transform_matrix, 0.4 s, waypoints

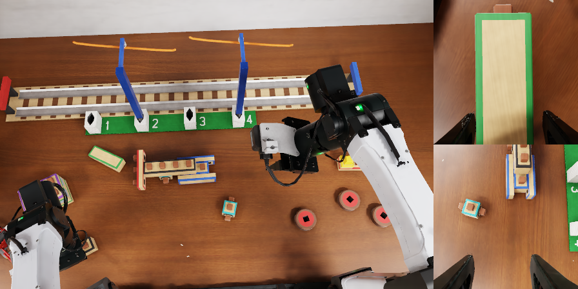R 273 -96 212, 3 55 -84, 100 3 6, 44. L 122 363 46, -11 23 -97, 89 46 1, 51. Camera 29 22 899, 37 -1 -93, -4 -100 0
right matrix: -0.055 0.998 0.034 0.273 0.837 0.028 0.546 -0.096 0.544 0.059 -0.837 0.212; gripper: 0.044
left matrix: -0.449 0.887 -0.109 0.122 0.858 0.462 0.225 0.363 0.250 0.008 -0.968 0.046; gripper: 0.051

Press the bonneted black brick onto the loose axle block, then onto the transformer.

right matrix: -0.056 0.998 0.035 0.273 0.837 0.028 0.547 -0.096 0.545 0.060 -0.836 0.212
left matrix: -0.438 0.890 -0.124 0.116 0.862 0.455 0.224 0.369 0.256 -0.009 -0.967 0.019
